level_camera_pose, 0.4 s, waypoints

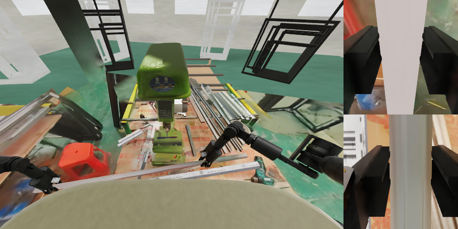R 212 779 325, -24 97 -4, -12 1 99, 28. L -758 858 200, -19 98 -3, 13 0 -99, 28. Base. Camera 869, 0 70 72, 100 0 0
R553695331476597496488501599028 L310715300481598497513500401028 B500500500

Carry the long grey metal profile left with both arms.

R537696328476597496486501599000 L295717295482598497514499401000
